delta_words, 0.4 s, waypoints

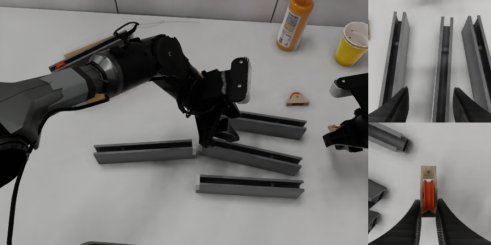R 298 593 276, -9 98 19, 97 4 23, 13. L 89 573 299, 61 79 -9, -13 -1 -99, 42. Camera 687, 0 88 47, 100 0 0

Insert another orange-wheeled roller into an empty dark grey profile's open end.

R left 6 up 4 near 16 ccw 15 tipleft 1 close 13 L right 22 down 30 near 18 tipnear 1 cw 6 open 1
